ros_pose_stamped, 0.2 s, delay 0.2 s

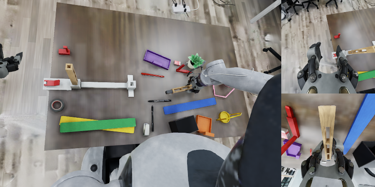R 384 -318 55, 0 0 -100, -98 -20 0, 28. L 434 490 271, 82 -16 -56, -19 -98 0, 47. Camera 141 208 875, 24 -26 -94, -6 -96 26
right_pose: {position: {x: 0.3845, y: -0.3184, z: 0.0546}, orientation: {x: -0.776, y: 0.631, z: 0.000, w: 0.003}}
right_gripper: {position: 0.0282}
left_pose: {position: {x: 0.4338, y: 0.4903, z: 0.2705}, orientation: {x: 0.878, y: -0.082, z: 0.468, w: 0.045}}
left_gripper: {position: 0.0466}

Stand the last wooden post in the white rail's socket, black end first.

right_pose: {position: {x: 0.3857, y: -0.2856, z: 0.0824}, orientation: {x: -0.833, y: 0.544, z: -0.072, w: 0.072}}
right_gripper: {position: 0.0000}
left_pose: {position: {x: 0.4338, y: 0.4901, z: 0.2707}, orientation: {x: 0.879, y: -0.082, z: 0.468, w: 0.045}}
left_gripper: {position: 0.0469}
